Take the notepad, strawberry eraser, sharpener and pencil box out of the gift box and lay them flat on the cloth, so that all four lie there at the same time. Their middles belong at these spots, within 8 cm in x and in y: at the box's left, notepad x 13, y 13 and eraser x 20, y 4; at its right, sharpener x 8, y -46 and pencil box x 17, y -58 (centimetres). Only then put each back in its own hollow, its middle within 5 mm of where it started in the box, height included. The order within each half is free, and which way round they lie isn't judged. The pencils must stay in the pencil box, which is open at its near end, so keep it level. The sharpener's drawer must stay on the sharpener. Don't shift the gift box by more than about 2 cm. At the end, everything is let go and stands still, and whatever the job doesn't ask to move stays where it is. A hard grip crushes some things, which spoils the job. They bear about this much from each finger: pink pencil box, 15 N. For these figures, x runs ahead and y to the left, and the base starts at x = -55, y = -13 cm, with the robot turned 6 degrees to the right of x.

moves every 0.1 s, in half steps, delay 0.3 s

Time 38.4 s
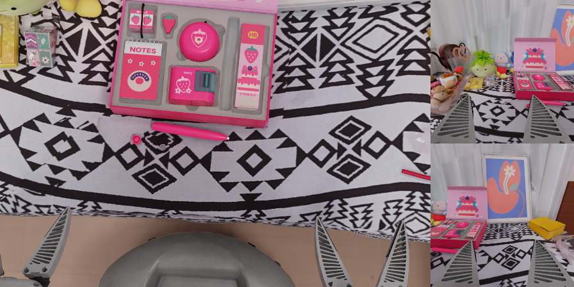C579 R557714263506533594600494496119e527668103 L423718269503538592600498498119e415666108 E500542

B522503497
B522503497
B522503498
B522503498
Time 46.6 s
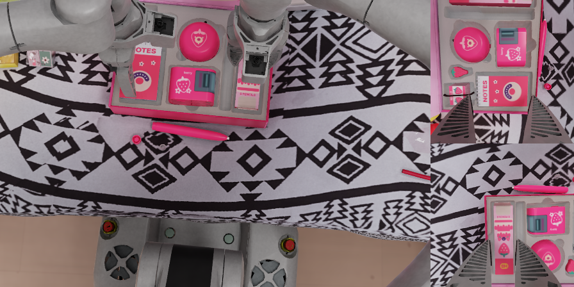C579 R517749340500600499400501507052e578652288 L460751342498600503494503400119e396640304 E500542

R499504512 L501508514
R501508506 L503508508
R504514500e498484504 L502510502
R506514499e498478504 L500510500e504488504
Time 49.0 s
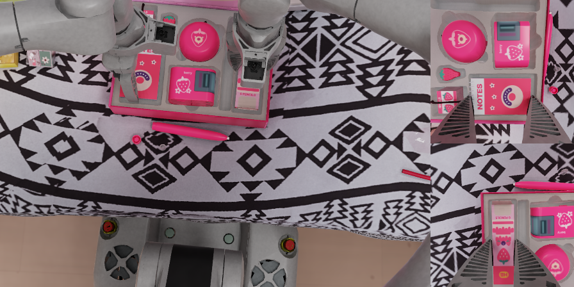C579 R517756340501600499400501507045e576644291 L460758341499600502494502400115e398639305 E500542

R500492500 L498492500
R500484500 L498484500
R502482502 L500480500
R502480502 L500478498
R500488500e502480502 L498486498
R498494500e500484502 L498494496e502486502
R496496502 L497496494e502488502
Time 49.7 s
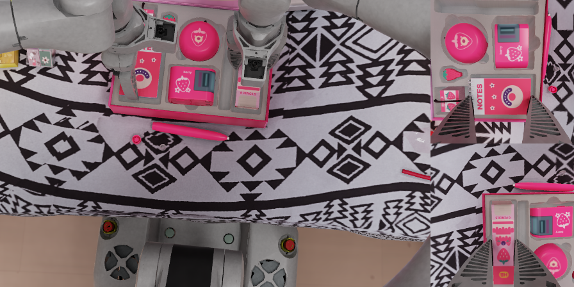C579 R517753339501600499400501507045e576643291 L461756342499600503493503400115e398638305 E500542

R496498502 L500494502
L502496500
L502498498
hold
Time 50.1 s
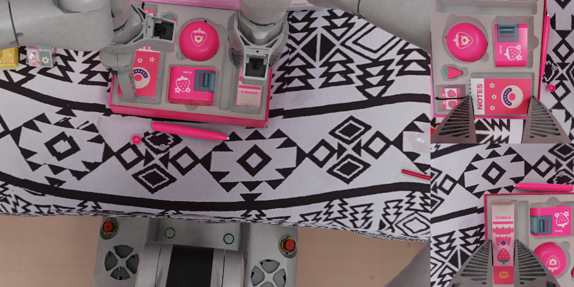C579 R517752340501600499400501507045e577641291 L460755341499600502494502400115e398636305 E500542

hold
R516486498 L489486491
R532474497 L479474486
R564468496 L453470475
R590470493 L434470464
R612482495 L417482456
R624494496 L407492453
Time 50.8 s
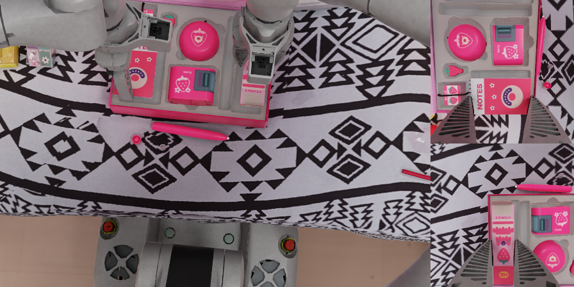C579 R520749339500600499400500507045e580639289 L458751340499600502493502400115e394633303 E500542

R632498491 L399498450500502500490e418474426
R634498491 L396496448e419476412
R634498491 L406490461
R632500491 L409496457
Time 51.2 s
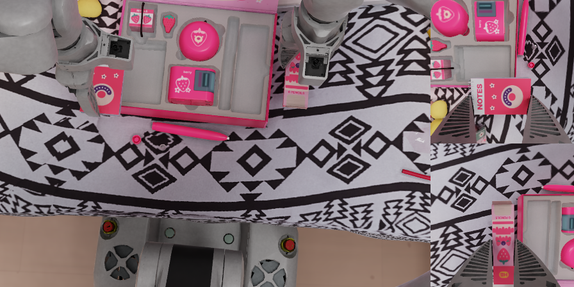C579 R542746337501600499400501506045e591637281 L441749329498600501493500400115e380630292 E500542

R618514490 L424518459
R601528488e521534470 L434538466502500500490
R567560487e508548483 L459564476
R544594480 L482582484
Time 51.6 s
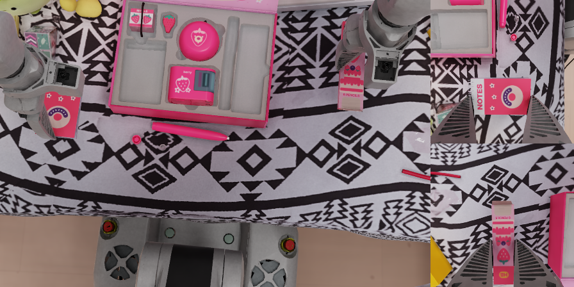C579 R568746336501600500400501507045e599638272 L421750319498600501492501400115e366628275 E500542

R519592484 L491574491
R503578492 L499562490
R499552494 L501542494
R500534496 L501528494
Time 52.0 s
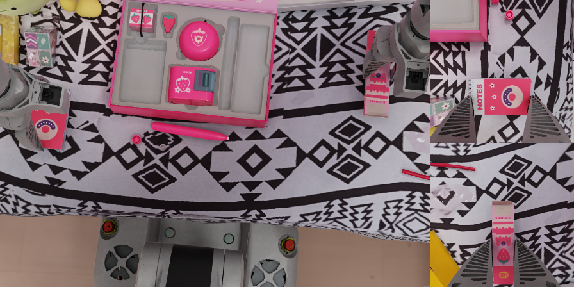C579 R581758335501600500400501507045e601645269 L414762316498600503492503400115e363632269 E500542

R500516500 L501514494
R502508500 L501506494
R502504500 L500504496
L500504498
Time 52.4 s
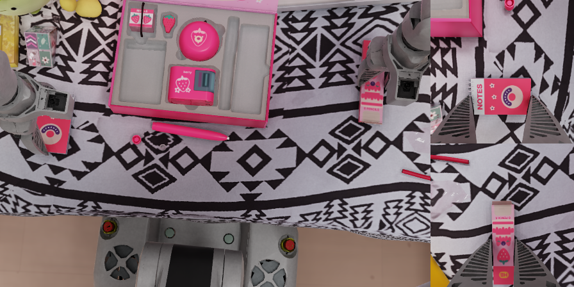C579 R581767335500600499400500507045e599649270 L414769316498600502492502400115e365634273 E500542

L502504498
hold
hold
hold
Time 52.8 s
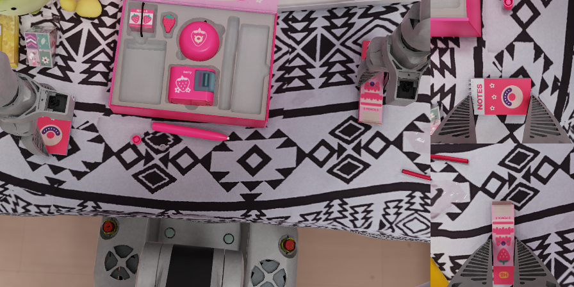C579 R581767335500600499400500507045e599650270 L414770315498600502492502400115e365634273 E500542

hold
R502500500500500500511 L500500500500500500514
R502500500500500500511 L500500500500500500505
R500500500500500500507 L500500500500500500505
hold
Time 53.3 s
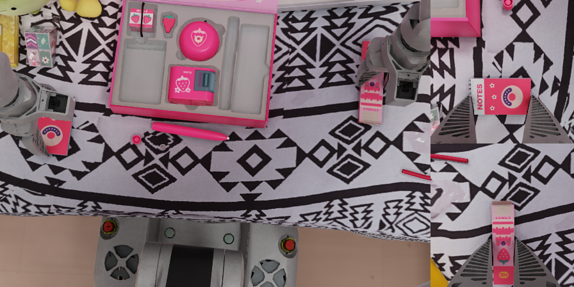C579 R581767335501600499400501507047e599650270 L414770315498600502492502400115e365635273 E500542

hold
hold
hold
R500488500 L500486500
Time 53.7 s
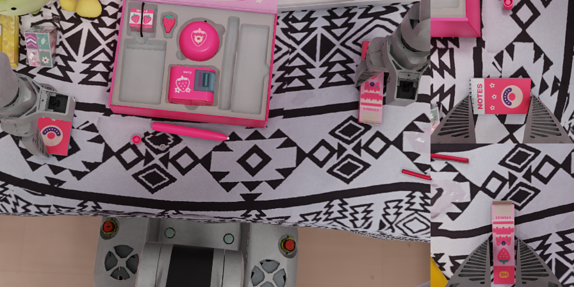C579 R581767335501600499400501507055e599650270 L414770315498600502492502400118e365634273 E500542

R500476500 L500474500
R500466500 L498462502
R500462502 L497458506
R502476502 L497472508
R502490502 L497488508
L497496506
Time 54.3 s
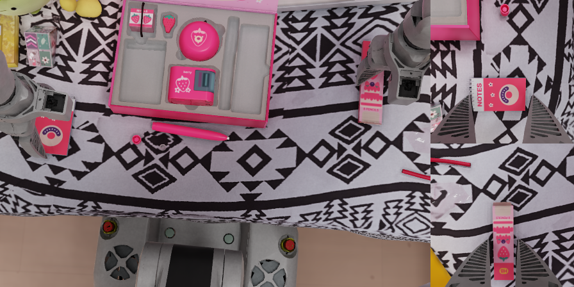C579 R581763334501600499400501507055e600648269 L414765314499600501492501400118e364633271 E500542

L498496504
L498496504
L498498504
hold
hold
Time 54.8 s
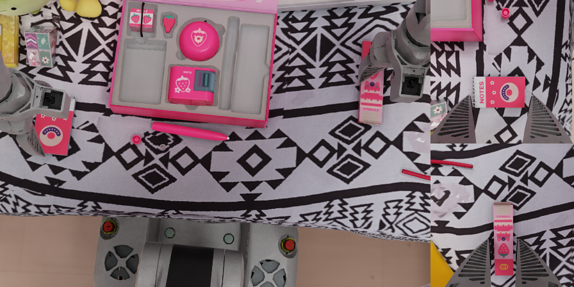C579 R581761335501600499400501507055e600647269 L414763315499600501492501400118e363632269 E500542

hold
R482492498498508502510 L511492509500500496460
R464484498496518504510 L522484518499500494460
R436472502494532505506 L543470532497502488460
R412462501492540505500 L560462542494502484464
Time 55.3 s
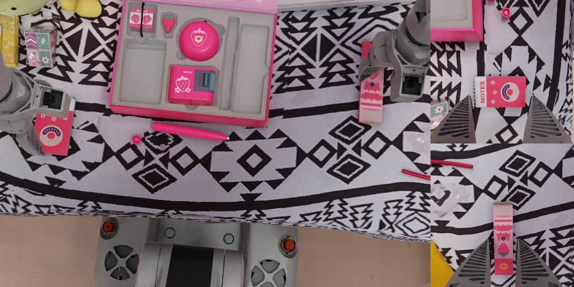C579 R580761335500600499400500508057e600647269 L414762315499600502492502400109e363632270 E500542

R396460502491548507500 L574456557494502482472
R388460501489554509500 L582456560494502480494
R383474500489556507500 L589468566494504477500
R377484498489556507500 L593480567492504477500
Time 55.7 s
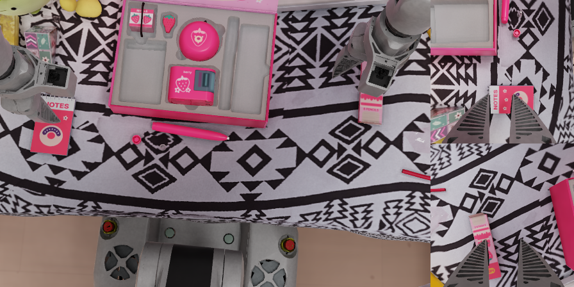C579 R564754333494600494406496533064e600645270 L423756323507600500492500400040e366629274 E500542

R375494498489556509500 L595494567492502477500
R375502496489558509500 L597502565492502477500
R373508493487558509500 L595508565492504477500
R372508491487558509500 L597508565491504475500
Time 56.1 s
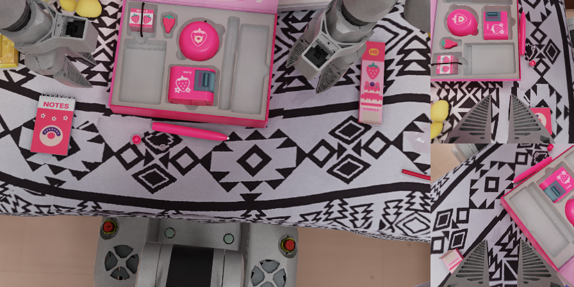C579 R539749333483598489428495569064e597643274 L440749338522597495491497400036e373628285 E500542

R374510490487558509500 L596508561491502475500
R378512490487556507500 L594508559494502477500
R396514488486548505500e456552524 L581508548494504480500
R412514487488540505500e460558518 L570508537494504484500
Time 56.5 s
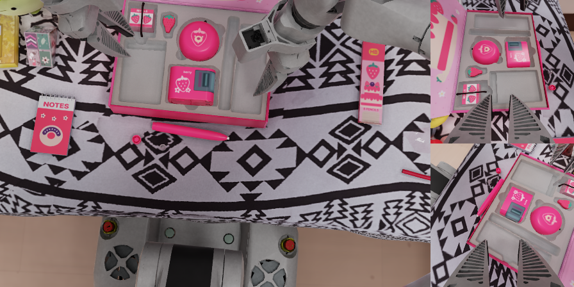C579 R512748334470595491464497593064e592646279 L458749353538592491490494401036e385632297 E500542

R440524480490528505500 L553512525495502488500
R458526484494518503500 L540514516497502490500
R479516492496510500500 L523510506497500494500
R493510495 L512504499
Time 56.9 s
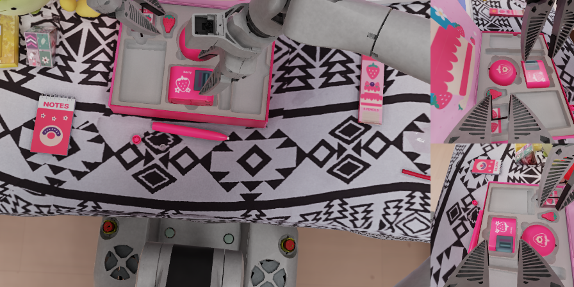C579 R492748334462592495497504600064e584653284 L472750363549586487488492401036e399639305 E500542

R498506500 L508500497
L506498497
L506498497
L506498497
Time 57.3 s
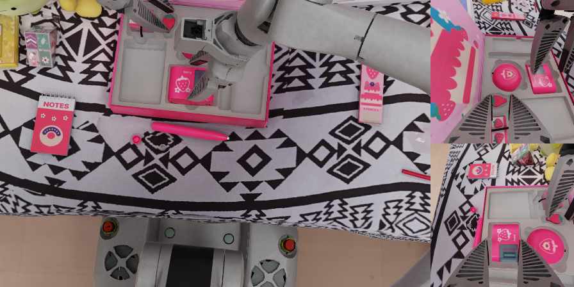C579 R488750332461592496503506600064e582656285 L475752365551585486487492401036e404641307 E500542

L504500498
hold
hold
hold
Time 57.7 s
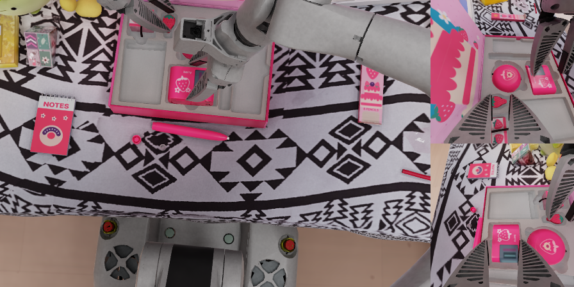C579 R488750332461592496503506600064e581657285 L475751365551585486487491401036e404642307 E500542

R500510502 L502508502
R500520502500502500500 L502516504
R500522502 L500518504
R500520500 L500516502
R500512500 L500510500
R500506498 L498504500
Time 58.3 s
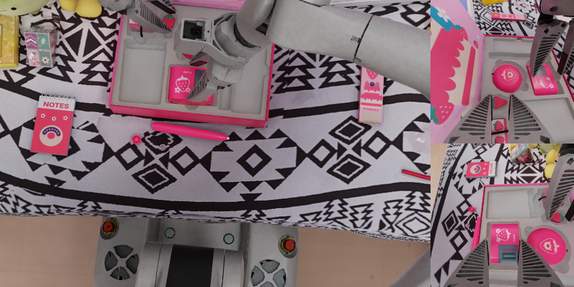C579 R488753333461592496504506600064e581658285 L476753365552584486487491401036e405643307 E500542

R499502494 L498502498
R499502490 L498502496
R501502488 L495502494
R503502486 L495502494
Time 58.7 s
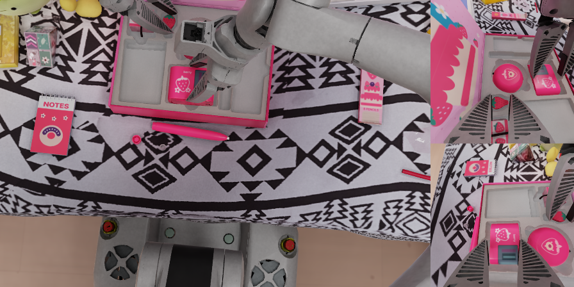C579 R487754333461592496504506600064e581659284 L476754365552584486487491401036e406644307 E500542

R503502488 L496502498e502486504
R503502492 L494502501e509486505
R504496496500500500500 L494496505504500502500
R502490498502502500500 L496494504506498501500
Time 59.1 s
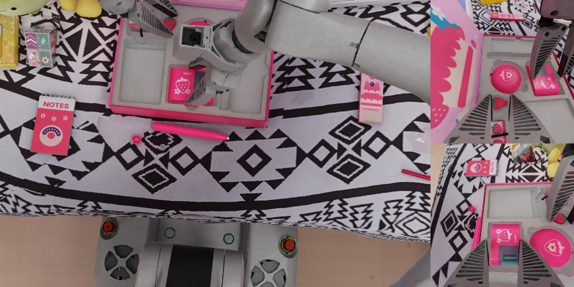C579 R487754331461592497504505600065e581659284 L476754364552584486487491401037e405643307 E500542

R502494504506504499500 L498496504508496499500
R503498510508504497500 L499500506510492501500
R503502506 L496504504508494501500
R500502502504500500500 L494502503506496501500
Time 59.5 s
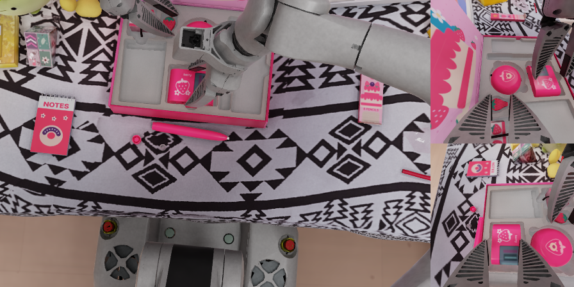C579 R487753331461592498505504600065e582659284 L477753364553584488487494401037e403641307 E500542

R500502498504500502500 L494504503506494501500
L492504501
L492504501
L492504503
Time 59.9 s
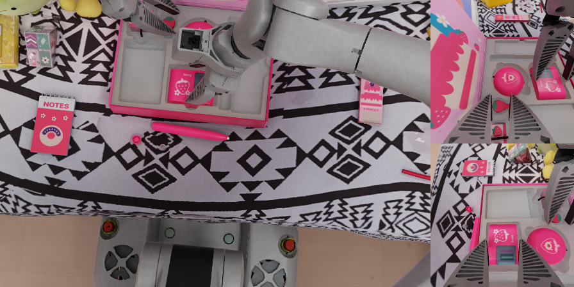C579 R487753332462592502506500600065e583659283 L478753364554584495491499400037e398639305 E500542

L494504503
L494504503
L496502502
hold
hold
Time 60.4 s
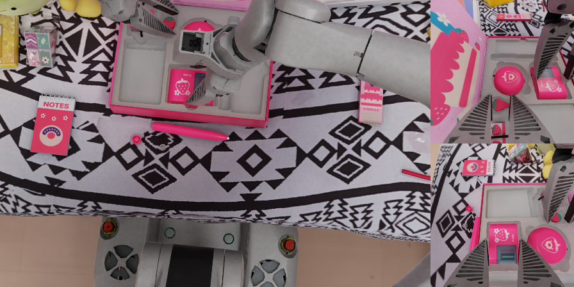C579 R488753332462592503506500600065e583660282 L477753364554584496493500400037e396639304 E500542

R498502500 L496502500
R498504500 L494502501
R498506502 L496504500
R500506502 L498506498
R500508502 L500508498
R500510500 L500508500
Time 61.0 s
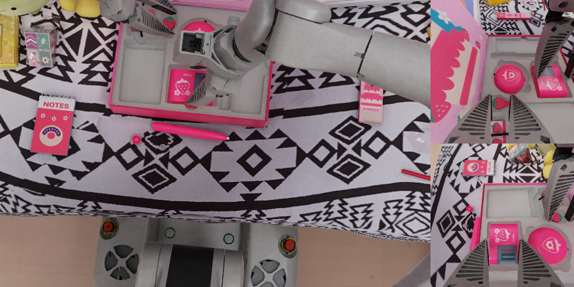C579 R487754331461592502506500600065e583660282 L476754364553585496493500400037e396639304 E500542

R500512500 L500508500
R500514498 L502508500
R500510498 L502506500
R502506500
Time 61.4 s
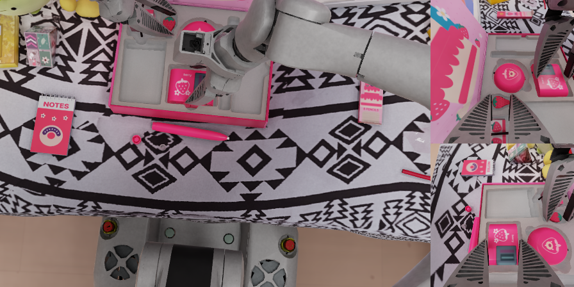C579 R487754332461592503506500600065e583660282 L476755364553585497493500400037e396639304 E500542

R502504500
hold
hold
hold
